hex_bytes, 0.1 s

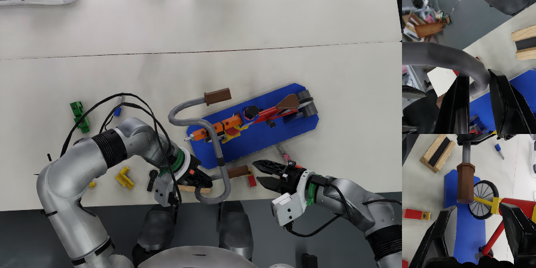R 114 708 25, -76 58 29, -29 -70 65, 39. L 2 752 4, 60 71 -38, -59 71 40, 14. Camera 862, -1 99 15, 100 1 0

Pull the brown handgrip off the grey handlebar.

7FC7E681A81C7E582E828800800800800800800FFF
